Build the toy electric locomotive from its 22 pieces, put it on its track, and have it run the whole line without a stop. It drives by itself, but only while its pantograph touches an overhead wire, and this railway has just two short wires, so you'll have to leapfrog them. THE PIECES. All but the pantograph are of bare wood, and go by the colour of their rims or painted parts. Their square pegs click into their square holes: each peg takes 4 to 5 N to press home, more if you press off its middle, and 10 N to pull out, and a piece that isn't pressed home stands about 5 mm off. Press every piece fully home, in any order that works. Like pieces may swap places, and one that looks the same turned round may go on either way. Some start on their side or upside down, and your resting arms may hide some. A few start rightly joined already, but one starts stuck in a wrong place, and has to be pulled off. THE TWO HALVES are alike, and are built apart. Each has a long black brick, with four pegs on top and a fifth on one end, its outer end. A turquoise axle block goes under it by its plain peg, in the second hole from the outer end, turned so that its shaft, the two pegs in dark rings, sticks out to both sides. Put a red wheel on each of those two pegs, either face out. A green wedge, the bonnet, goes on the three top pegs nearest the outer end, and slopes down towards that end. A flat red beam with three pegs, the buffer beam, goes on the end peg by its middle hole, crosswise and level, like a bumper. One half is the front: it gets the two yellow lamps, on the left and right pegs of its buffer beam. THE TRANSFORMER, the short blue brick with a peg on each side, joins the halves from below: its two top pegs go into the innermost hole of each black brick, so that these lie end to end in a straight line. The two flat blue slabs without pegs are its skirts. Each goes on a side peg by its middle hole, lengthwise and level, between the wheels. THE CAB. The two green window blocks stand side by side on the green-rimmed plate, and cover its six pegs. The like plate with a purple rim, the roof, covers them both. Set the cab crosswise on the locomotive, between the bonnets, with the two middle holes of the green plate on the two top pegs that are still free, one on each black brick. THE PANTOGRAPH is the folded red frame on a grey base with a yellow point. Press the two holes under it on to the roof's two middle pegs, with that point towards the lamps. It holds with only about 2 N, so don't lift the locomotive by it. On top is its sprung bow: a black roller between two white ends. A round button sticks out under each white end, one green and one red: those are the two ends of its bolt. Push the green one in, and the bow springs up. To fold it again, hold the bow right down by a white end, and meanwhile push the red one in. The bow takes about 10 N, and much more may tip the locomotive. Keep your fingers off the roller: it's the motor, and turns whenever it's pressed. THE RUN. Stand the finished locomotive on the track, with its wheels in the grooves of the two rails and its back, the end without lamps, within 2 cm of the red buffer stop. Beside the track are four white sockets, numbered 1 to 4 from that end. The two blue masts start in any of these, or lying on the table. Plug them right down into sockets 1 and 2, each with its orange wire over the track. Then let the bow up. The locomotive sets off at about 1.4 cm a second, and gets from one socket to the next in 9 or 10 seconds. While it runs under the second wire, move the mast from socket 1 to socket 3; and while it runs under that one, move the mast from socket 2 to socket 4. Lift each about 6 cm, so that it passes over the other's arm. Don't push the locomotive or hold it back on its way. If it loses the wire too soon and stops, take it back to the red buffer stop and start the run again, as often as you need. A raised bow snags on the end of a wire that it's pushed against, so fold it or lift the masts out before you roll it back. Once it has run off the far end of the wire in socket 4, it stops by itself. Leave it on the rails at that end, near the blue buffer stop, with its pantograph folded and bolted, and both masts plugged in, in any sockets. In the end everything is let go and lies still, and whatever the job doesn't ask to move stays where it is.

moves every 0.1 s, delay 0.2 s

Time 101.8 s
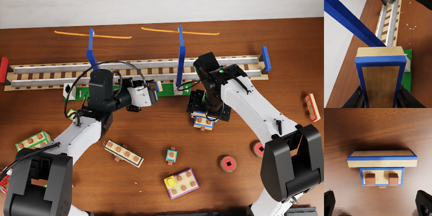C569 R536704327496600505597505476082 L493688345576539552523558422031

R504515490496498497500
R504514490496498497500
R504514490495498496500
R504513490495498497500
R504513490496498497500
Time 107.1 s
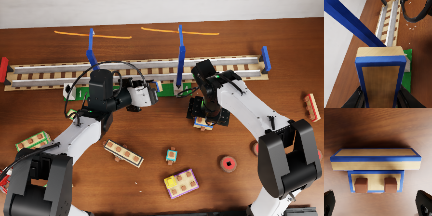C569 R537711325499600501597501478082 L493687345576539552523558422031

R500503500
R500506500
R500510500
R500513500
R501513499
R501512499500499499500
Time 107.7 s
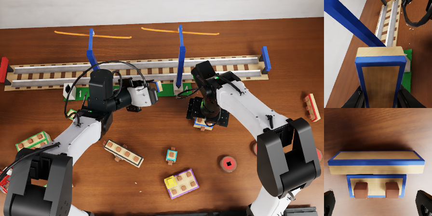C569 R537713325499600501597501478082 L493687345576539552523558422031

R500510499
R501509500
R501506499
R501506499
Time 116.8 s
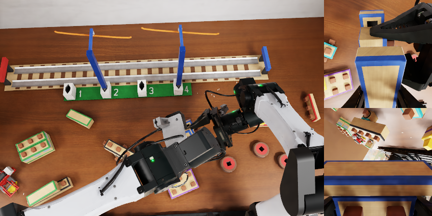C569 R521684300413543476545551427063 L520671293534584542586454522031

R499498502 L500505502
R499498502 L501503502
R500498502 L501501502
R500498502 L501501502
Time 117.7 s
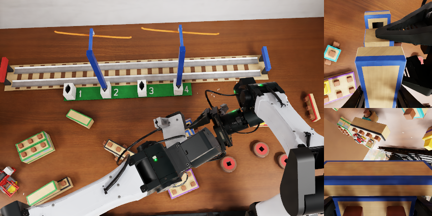C569 R521683300413543476545551427063 L519673294531585542588457522031

L501498501
L501498501
L501498500
L501498500
L501498500
L501499502501499499490
L502501505
L503502507502498499490
L502505508502497500490
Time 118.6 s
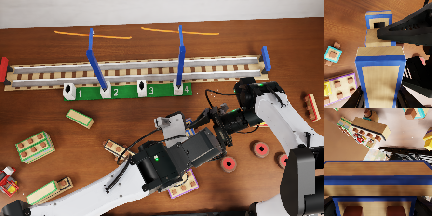C569 R521683301413543476545551427063 L519673294531585543588457522031

L500505507502497501490
L499505504
L498503502
L499503501
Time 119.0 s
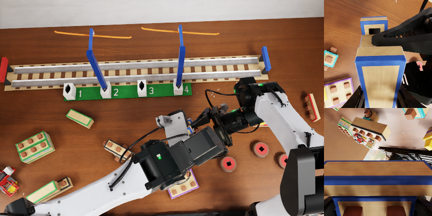C569 R521683301413543476545552427063 L521674296530584545587457522031

L499503501
L499503500
L499503500
L499503500
L499503500
L499503500
L499503500
L499503500
L499503500
L499503500
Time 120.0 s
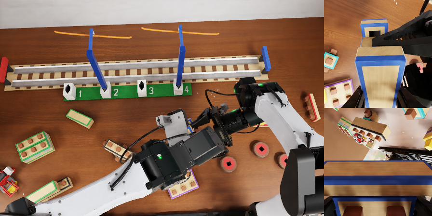C569 R521683301413543476545552427063 L520674297529584546587457522031

L499502500
L499502500
hold
hold
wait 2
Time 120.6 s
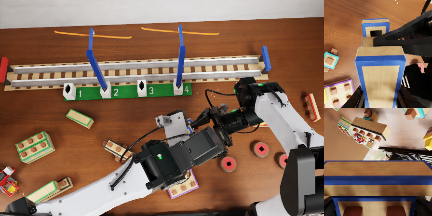C569 R521683301413543476545552427063 L520674297529584546587457523031

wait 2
R500498500
R500496499502500500490
R500494499503500500490 L500499500
R500494498503500500490
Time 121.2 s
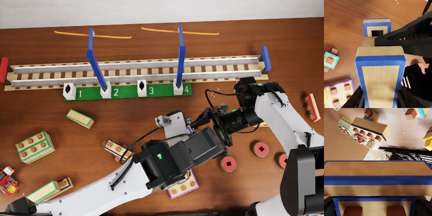C569 R521683301413543477545552427063 L520675297529584546587457523031

R500495498503500500490
R500495498503500501490 L500499500
R500496499
R499498499
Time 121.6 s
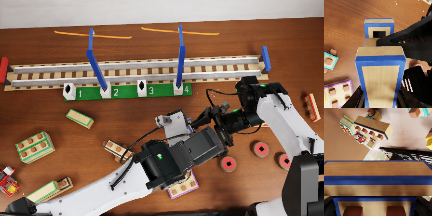C569 R521681300413543478545555430063 L521674297530583547587456523031

R499498499
R499498499
R499498499
R499498499
R499498499
hold
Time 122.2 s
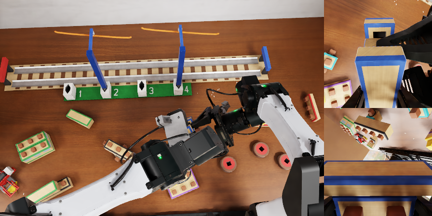C569 R521681300413544479545556430063 L521674297530583547587456523031

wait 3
R498497498 L499504503502499501490
R497493498499500503490 L498508507504498502490
R494488496499500506490 L494513510505496505490
R491482495498500509490 L490518513506495507490
R490480494498500510490 L488520513505494508490
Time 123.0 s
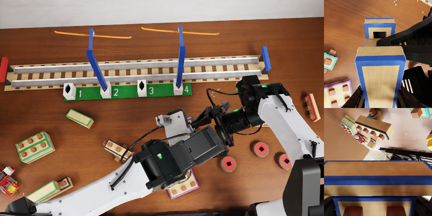C569 R521680300413544479545557431063 L521674297529583547587456523031

R488477494498500512490 L486521513505494509490
R487474493497500513490 L484523514504493510490
R485470492496500515490 L482526516504492511490
R487474493497500513490 L484523514504493509490
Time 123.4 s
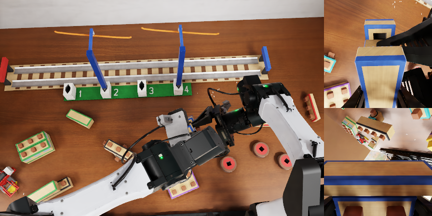C569 R521680301412544480544557431063 L521674298529582549587456522031

R488478494497500511490 L486520512504494508490
R491483495497500509490 L488516509503495506490
R493487496498500507490 L490513506502496505490
R494490497498500505490 L492511505502496504490
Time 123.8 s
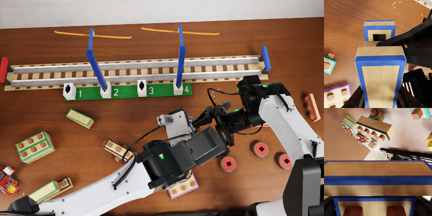C569 R521680301412544480544557431063 L521674298529582549587456522031

R494490497498500505490 L492511505502496504490
R496492498498500504490 L493509503502497503490
R497495498499500502490 L494507502502497502490
R498498499 L496505501501498501490
R500500500499500500490 L497503499
R500501500 L498502498501499500490
L498502499
L498502499
L498502499
L498502499
L497502499
L498502499
L497502499
L498502499
L498502499
L497502499
L497502499
L497502499
L497502499
L498501499
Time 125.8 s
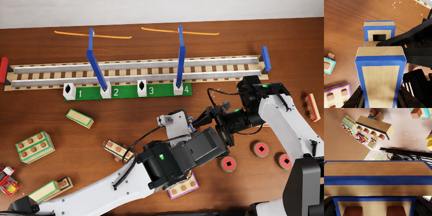C569 R521680301412544479545557431063 L521675298529582549587456522031

L497501499
L497501499
R500500501501499498490 L499500500
R499500502501499497490 L500499500500500500490
R498501504501497496490 L500499500500500500519
R497501505502496494490 L500499500500500500519
R495501507503494492490 L499497498501500499516
R495506507503493489490 L500493498
R494511509503491484490 L498488494502501498500
R493513510504489480490 L496483491503501497500
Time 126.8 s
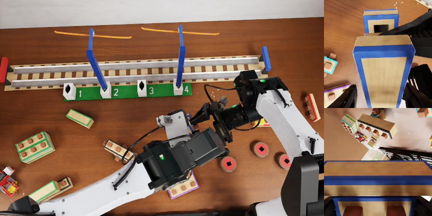C569 R519678302414545477548558434063 L521675298528582549587457523048

R492514513506487476490 L495475488503501496500
R492515514507487474490 L494468485503501496500
R492516516509487473490 L494469487502501497500
R493517516510488472490 L496467492502500496500
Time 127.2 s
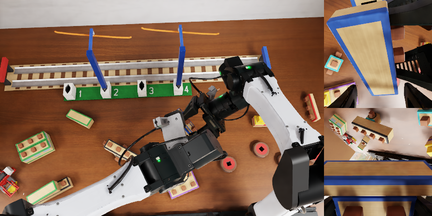C569 R514677306424557469563554445063 L518674296526583549588459523048

R493520517512489472490 L489471497504500496500
R493524518513489472490 L482475500505500496500
R493531519513491473490 L471481501505499498500
R493536520513492474490 L460490503505499502500
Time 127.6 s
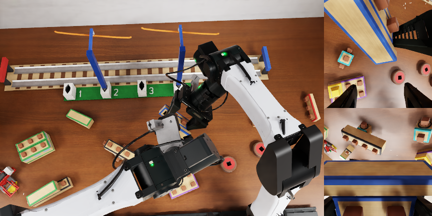C569 R508678310442573465580546462063 L514669293524584549589461524048

R498532518511495478490 L466497502504500504500
R498532519512496480490 L466499501504501504500
R496532520514496481490 L463501500504501505500
R493535521515495481490 L457502500504500506500
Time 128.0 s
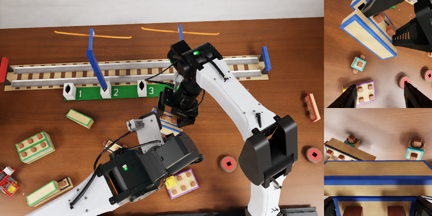C569 R503686313459585466591534475063 L503667294521583552588461526048

R498528516512497484490 L471499500504501504500
R498528517512498484490 L472503502502500505500
R495528520514498484490 L468508504499499506500
R489533521516496483490 L460512505498498507500
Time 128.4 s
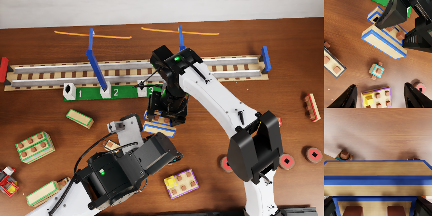C569 R499693315471591471595526486063 L491669294515583554589465528048

R495527517513498485490 L473506502499500504500
R497525517513499486490 L476508501497500504500
R496523520515499486490 L473512503494499504500
R491525521517498486490 L466517504492497505500
